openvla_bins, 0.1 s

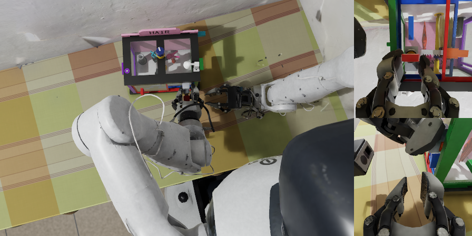R 101 -63 1100, -98 3 18, -2 -100 8, 23. L 30 -91 1062, -4 -77 64, -100 6 1, 23. Camera 1185, -1 -8 -100

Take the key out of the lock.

128 128 128 128 128 128 46 127 127 128 128 128 128 0
